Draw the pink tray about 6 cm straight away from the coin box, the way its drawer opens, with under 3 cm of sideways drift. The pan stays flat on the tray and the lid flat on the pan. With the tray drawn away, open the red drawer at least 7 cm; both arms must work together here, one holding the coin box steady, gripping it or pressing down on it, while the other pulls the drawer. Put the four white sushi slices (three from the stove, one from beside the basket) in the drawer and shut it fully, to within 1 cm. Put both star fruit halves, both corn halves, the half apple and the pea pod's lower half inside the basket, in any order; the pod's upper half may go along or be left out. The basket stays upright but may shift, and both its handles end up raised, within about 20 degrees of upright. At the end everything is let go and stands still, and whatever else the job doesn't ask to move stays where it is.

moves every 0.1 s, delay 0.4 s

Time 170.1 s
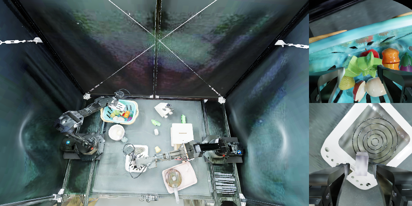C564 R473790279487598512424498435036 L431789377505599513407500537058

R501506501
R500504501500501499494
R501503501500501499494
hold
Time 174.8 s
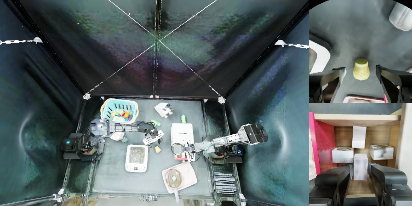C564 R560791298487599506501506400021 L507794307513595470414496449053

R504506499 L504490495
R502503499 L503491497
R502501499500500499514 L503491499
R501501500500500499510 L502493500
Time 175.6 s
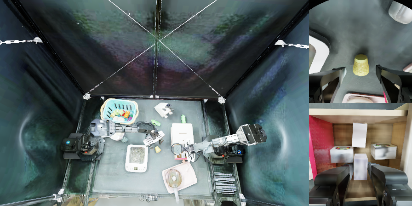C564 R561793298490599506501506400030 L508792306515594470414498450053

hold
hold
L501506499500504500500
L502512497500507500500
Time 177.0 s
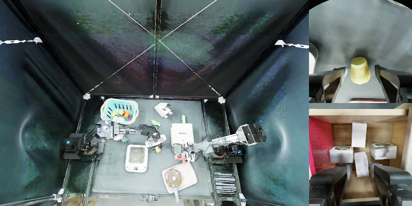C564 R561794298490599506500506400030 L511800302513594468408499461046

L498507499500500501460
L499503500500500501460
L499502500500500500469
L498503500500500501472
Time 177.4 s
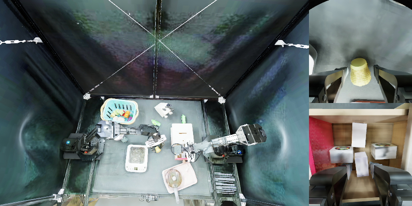C564 R561794298490599506500506400030 L510802302512594468408498461045

L499502501500500501472
L498503500500500501472
L499502500
L499503500
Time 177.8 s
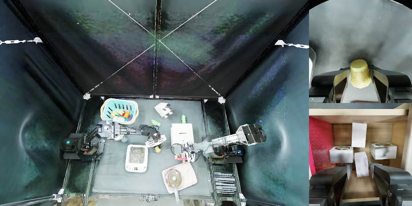C564 R561794298490599506501506400030 L511802302512594468408498461029

L499502500
L499502500
L498502500
L499502500
L499502500
L498502500
L499502500
R500493499 L498494502
R500486499 L497486504500499500490
R499469496501494499508 L493469511500498500490
R497454492502489499508 L490451517500496499490
R496443483506473496505 L480437531501494498490
R494437477509461494500 L469434540502493499490
R493445472511453492500 L458439546503493499490
R492455471511451491500 L451446546504493500490
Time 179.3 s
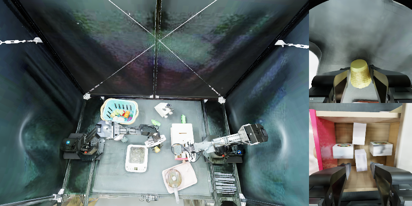C564 R562785297493599507507508401036 L508797303510594468408496461029

R491482468511451490500 L446453547504492500490
R490504467511452490500 L444458547504492500490
R490532468512452488500 L441465548504491500490
R491551471513452487500 L440470549504489501490
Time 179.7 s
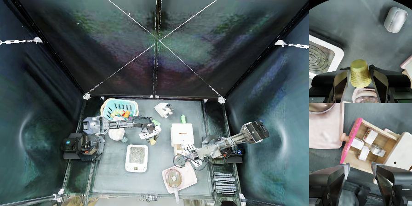C564 R560766288496599516559515421037 L496777316512595471411497454029

R492553484511460487500 L438479550504487502490
R497551497510467487500 L437485550504486502490
R500537507507482491500 L436496550503485503490
R502526509504492495500 L436502550503483503490
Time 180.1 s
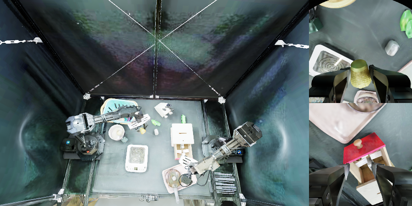C564 R556774277497596529596511473037 L477765333513596477416498446029

R503514507502498498500 L438515547503482503490
R503506506 L442524545503483503490
R503502505 L459540532502488502490
R502501505 L473552520501492502490
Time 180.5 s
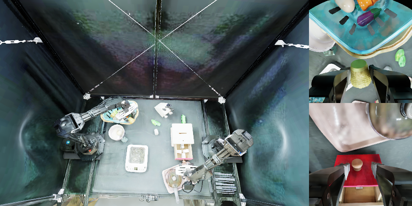C564 R555788276499593536600500502037 L456763350514598483427498432029

R503501504 L487553509500496502490
R502501504 L494547503
R502501503 L496535501
R501499502 L497525500
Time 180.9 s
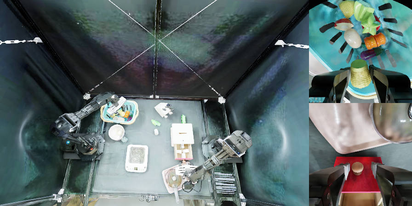C564 R555790276499593537600500503037 L441775363514598488439499421029

L498514500
L497508499
L497503499499500500516
L497502499499500500516
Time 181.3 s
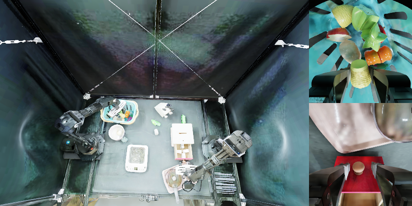C564 R556790277500593537600499502037 L441787363513598488439498421029

L497502499499500500513
L497502499
L497502500
L498501501
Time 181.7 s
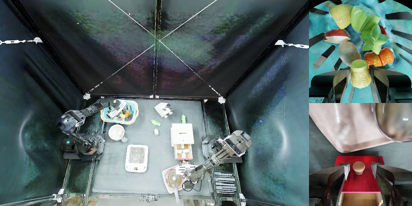C564 R556790277500593537600499502037 L441789363513598488439499421041

hold
hold
hold
hold
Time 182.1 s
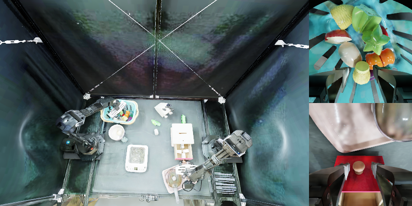C564 R556790277500593537600500502037 L440789363513598488439498421043

hold
R499501503 L499492501499502499500
R500501507 L498485501499505498500
R500500514 L496475503499519493500
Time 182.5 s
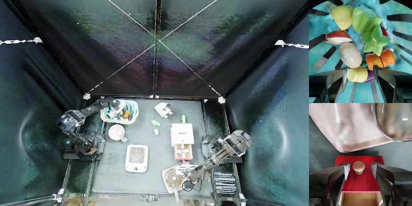C564 R556790277500593537600500502037 L440789363513598487439498421043

R500500520 L495467505499532487500
R500500527 L490464507500541481500
R500500531 L488464507500545476500
R499500535 L478460509504545471500
R499500536 L470455509506544468500
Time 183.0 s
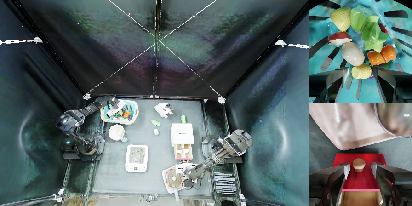C564 R556790281500593537600500502037 L438784363516597480422500437043

R499500536 L456451513512538464500
R501501535 L446448515517534461500
R500501531 L436460517524528460460
R501501526 L432472518529524460460
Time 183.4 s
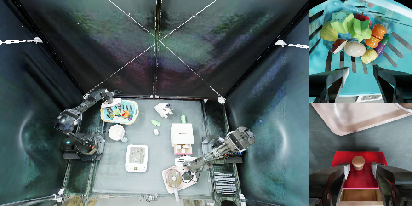C564 R555790293499593537600500502037 L430773365532588466405531491043

R500501519 L441491516535521462471
R501501513 L451504514538521464491
R501501508 L467515510539522467500
R500501504 L478519506539522469500
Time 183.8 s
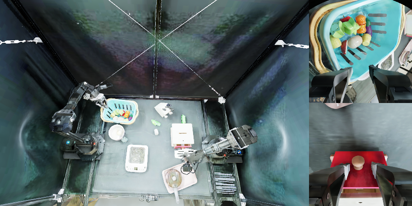C564 R555790303499593537600500502037 L408760371560573467438568539009

R500501502 L491524503540523470500
R501502502 L497529500540523471500
R501501502 L505538498534520476500
R501502502 L511546497528518480500
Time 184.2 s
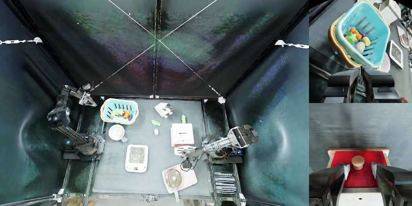C564 R555789306499593537600501502037 L393765375581555479485554583000

R501501501 L512539498516511488500
L511529497506506493500
L509513498501503497500
L507504499
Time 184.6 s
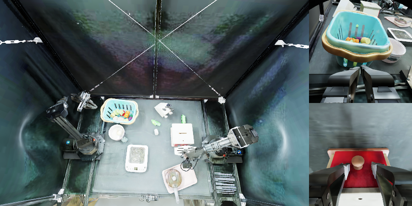C564 R555790306499593537600501502037 L393778375590537477521509597000

L506499499
L505498499
L505498499
L505498499
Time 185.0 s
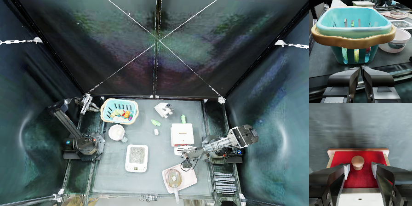C564 R555790306499593537600500502037 L394786374591534475525503597000

L504497500
L502498499
L501498499
hold
hold
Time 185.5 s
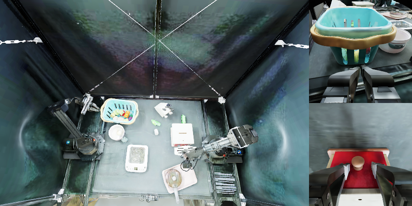C564 R555790306499593537600500502037 L395786374591534475526503597000

hold
R500495496500498500500
R500490490500496501500
R500477478497502505500
R499465467495507509500
R499459473492523514512
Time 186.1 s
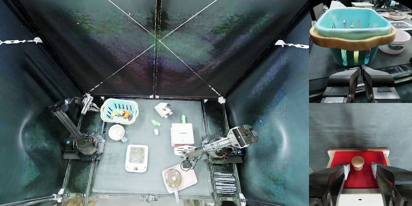C564 R555790307500593537600499502037 L395786374591533474526503596000

R502458484490535516512
R506456503490545515506
R508455517491549514500
R510456530493552512500
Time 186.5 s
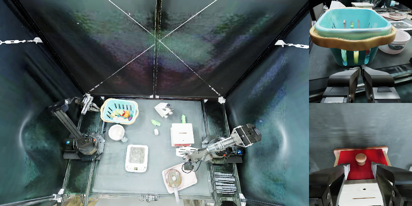C564 R557781301498594535599506490042 L395786374591533474526503596000

R510457536493552512500
R510462541494553511500
R508467544496553510500
R505477548497553510500
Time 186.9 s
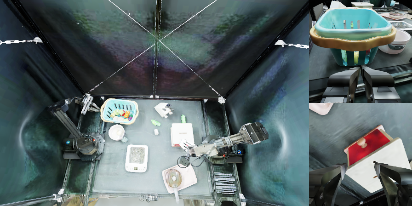C564 R561767307501596527574517435048 L395785374591533474526503596000

R502485550497553510500
R497498554498552510500
R493508556498552509500
R490520556499552510500
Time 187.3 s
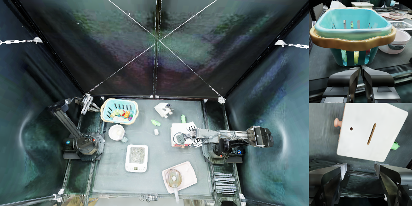C564 R567757324508598519515518403048 L395785374591533474526503596000

R487528555499552510500
R486537548499552511500
R486542541499552511500
R487545529499546510500
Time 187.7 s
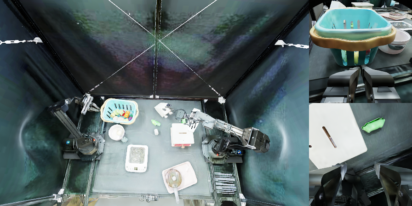C564 R568760344510599510449514415048 L395785374591533474526503596000

R489548519499540508500
R491538508499526505500
R492526504500515504500
R492513501500507503500
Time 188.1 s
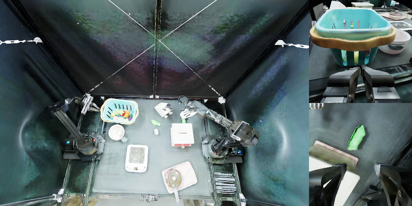C564 R566775359505600503407505464048 L395785374591533474526503596000

R493505500501503502500
R494499500
R494498500
R494498500
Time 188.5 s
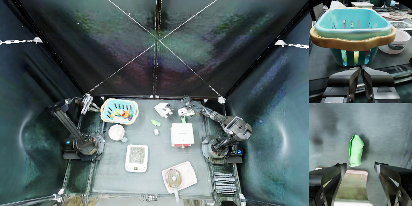C564 R565787362502600500401502488048 L395785374591533474526503596000

R494498500
R495498499
R496498499
R496498499
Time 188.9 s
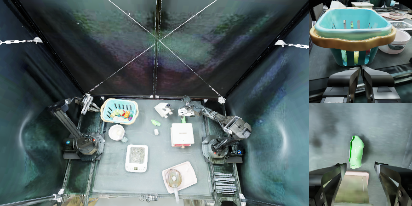C564 R565787362501600501401501489048 L395785374591533474526503596000

R497498500
R499498500
hold
hold
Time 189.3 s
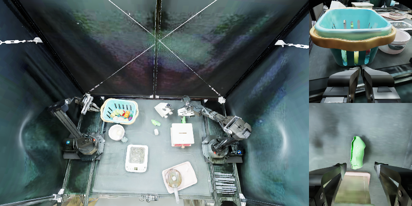C564 R564787362501600501401501490048 L395785374591533474526503596000

hold
hold
R500508500500502501500
R500516500499504501500
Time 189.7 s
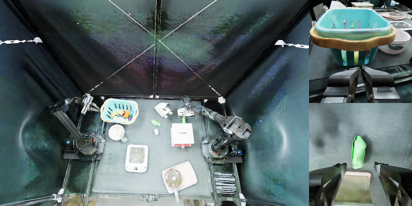C564 R564787362500600501401500489048 L395785374591533474526503596000

R500531500499506501500
R501543500498507500500
R502539500498505500500
R503531500499503499500
R503518500499502499493
R504510500499501499493
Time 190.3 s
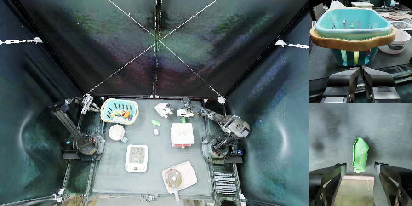C564 R563795362498600502400498495048 L395785374591533474526503596000

R504505499
R504505499
R504504499
R504504499
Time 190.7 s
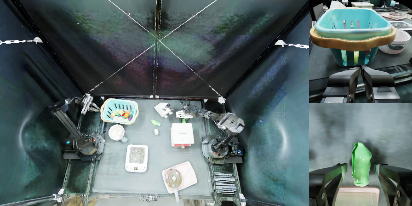C564 R563802362498600501400498497043 L395785374591533474526503596000

R503503499499501500460
R502502500500501500460
R502501501500500500469
R502501500500500500469
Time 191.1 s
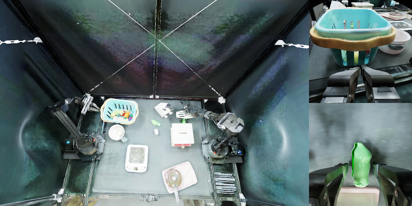C564 R563802362499600501400499497042 L395785374591533474526503596000

R502501500500500499469
R502501500
R502501500
hold
R502501500
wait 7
R501493500
R501485500
R500465500501499501490
R496446503503498503490
R491428505506494505490
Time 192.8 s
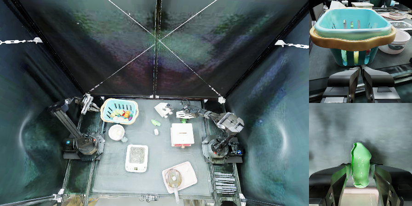C564 R564802362499600500400499497032 L395785374591533474526503596000

R489420504508490506490
R475420502512481509490
R461424499515473511490
R441438494515469511490
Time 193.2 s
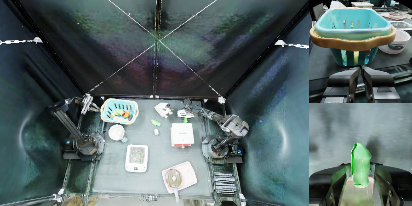C564 R565789361499600501400499495032 L395785374591533474526503596000

R430449492515468510490
R422460492513471509490
R418469493511473508490
R416475495510476508490
